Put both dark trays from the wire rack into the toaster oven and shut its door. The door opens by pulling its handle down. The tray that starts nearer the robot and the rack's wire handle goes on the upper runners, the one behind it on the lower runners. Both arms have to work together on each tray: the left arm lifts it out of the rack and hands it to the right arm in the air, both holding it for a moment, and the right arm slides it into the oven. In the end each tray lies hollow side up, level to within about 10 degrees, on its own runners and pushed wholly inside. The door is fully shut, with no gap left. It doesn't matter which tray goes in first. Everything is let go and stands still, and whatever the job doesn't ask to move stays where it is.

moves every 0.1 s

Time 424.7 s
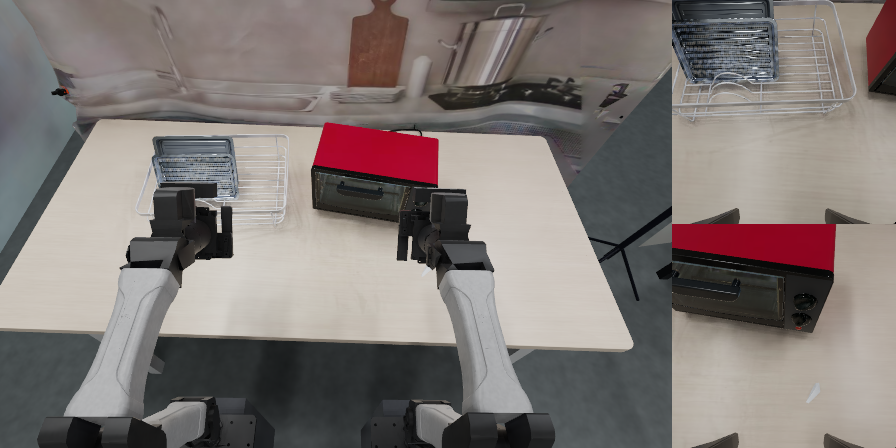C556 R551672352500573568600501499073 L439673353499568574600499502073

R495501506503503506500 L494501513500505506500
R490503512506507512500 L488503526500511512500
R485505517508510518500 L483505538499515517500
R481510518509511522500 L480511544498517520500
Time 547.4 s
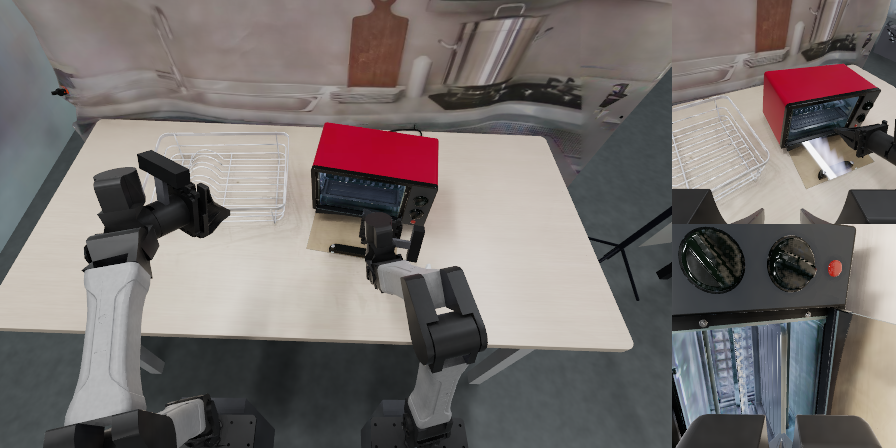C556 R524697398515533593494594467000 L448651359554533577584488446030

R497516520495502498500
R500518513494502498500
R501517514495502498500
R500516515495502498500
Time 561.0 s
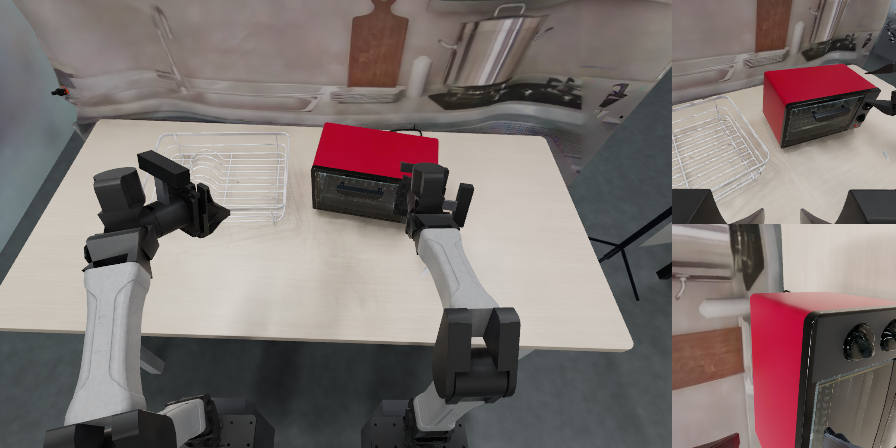C556 R542665397515542590494591459071 L449651359554533577584488446030

R496501471496503500500
R498508473494503500500
R498511472493503500500
R498506474494503500500
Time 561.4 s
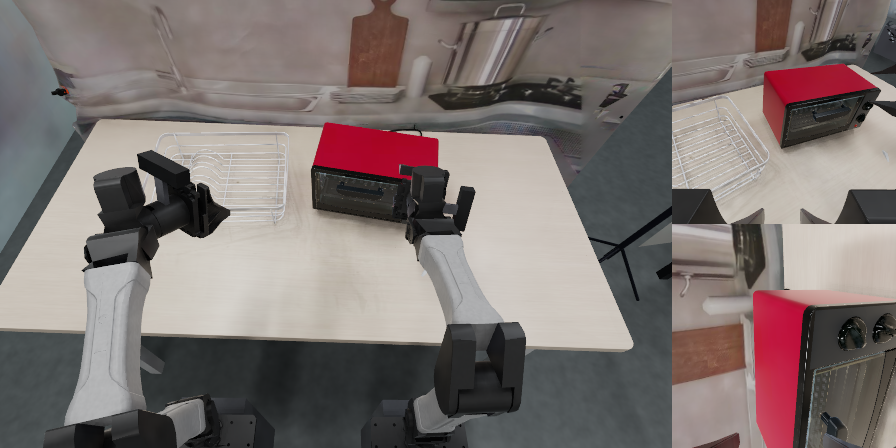C556 R541663393514542589494591458071 L449651359554533577584488446030

R498503475496503500500
R498503476496504501500
R499505477496504501500
R499506477495504501500
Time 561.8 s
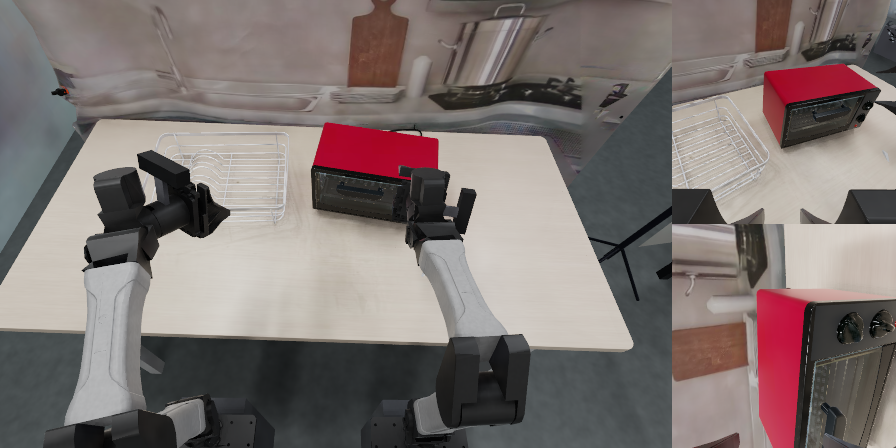C556 R540661390515542590494591459071 L449651359554533577584488446030

R500508478495503500500
R500508481495503500500
R500510483495503500500
R500511485495503500500
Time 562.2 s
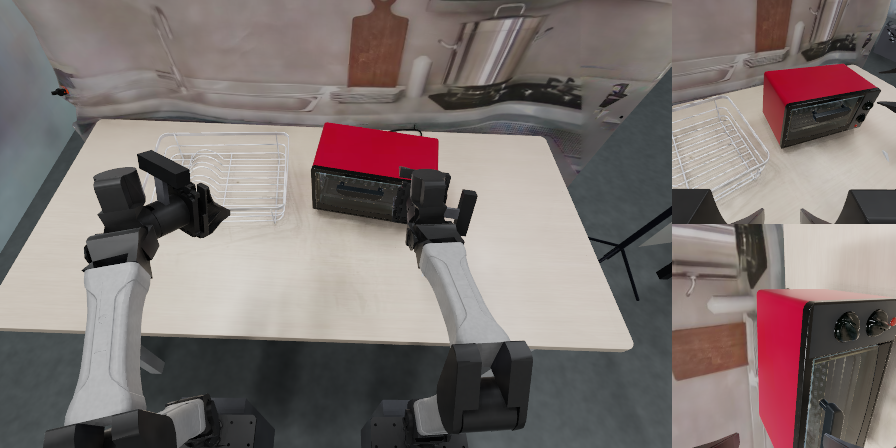C556 R540660389515542590494591458071 L449651359554533577584488446030

R500510485495503500500
R500510486496503500500
R500508488496503501500
R501505493498502501500
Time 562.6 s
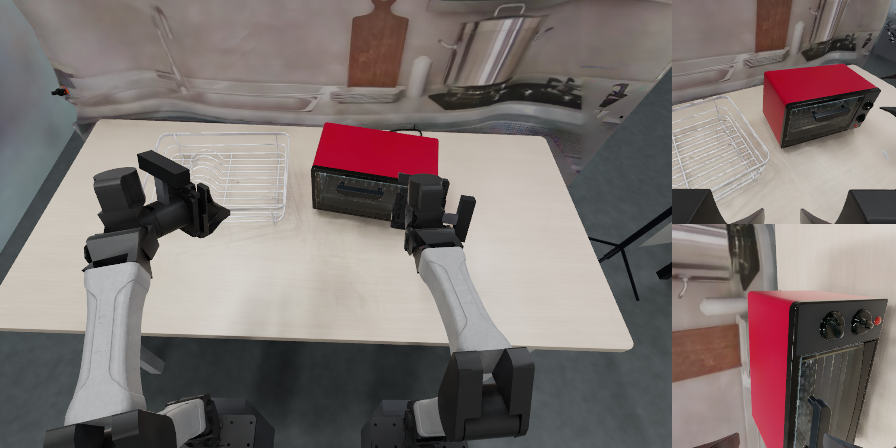C556 R540662386516545588493589456071 L449651359554533577584488446030

R502503497
R501502499
hold
R500498501
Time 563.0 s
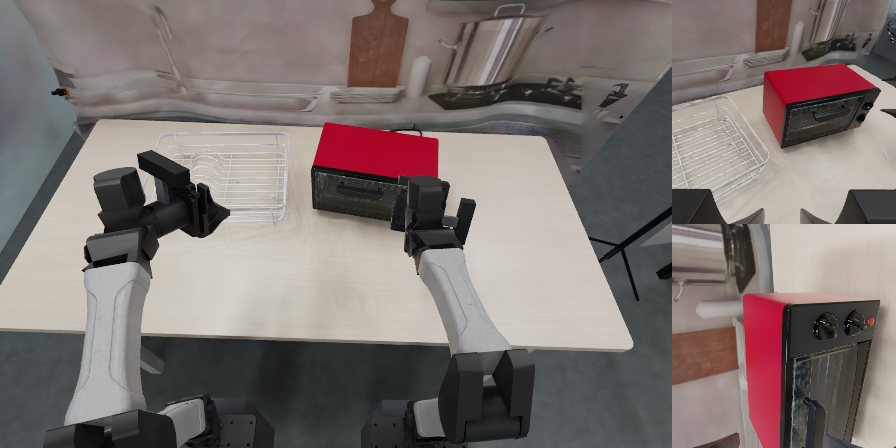C556 R540663385517546587492589455071 L449651359554533577584488446030

R500498501
R500498501
R500498501
R500498501
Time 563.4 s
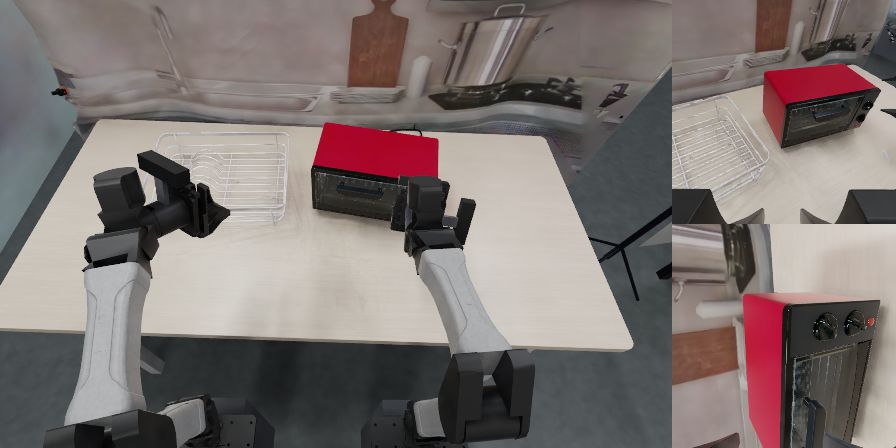C556 R540663385517546587492589455071 L449651359554533577584488446030

R500498501
R500498501
R500498501
R500498501
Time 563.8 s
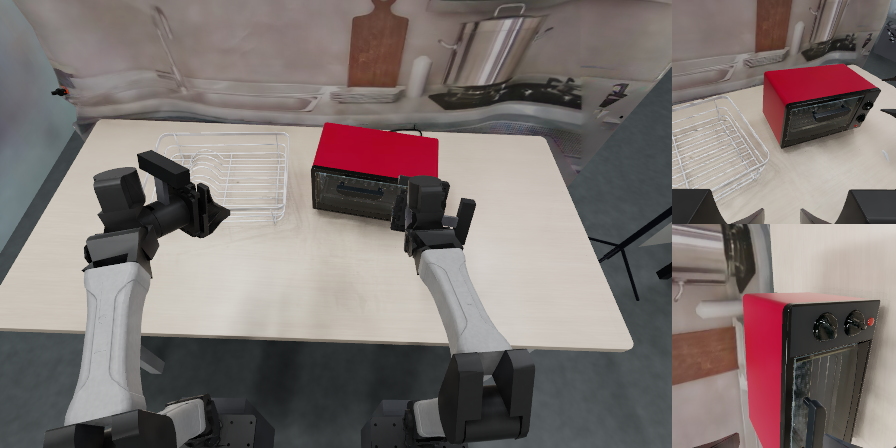C556 R540663385517546587492589455071 L449651359554533577584488446030

R499498501
R499498501
R499498501
R500498501
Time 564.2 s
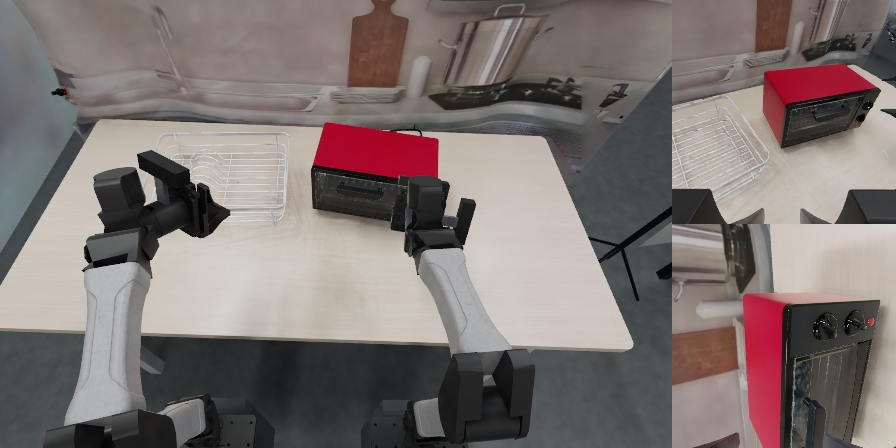C556 R540663385517546587492589455071 L449651359554533577584488446030

R499498501
R499498501
R499498501
done
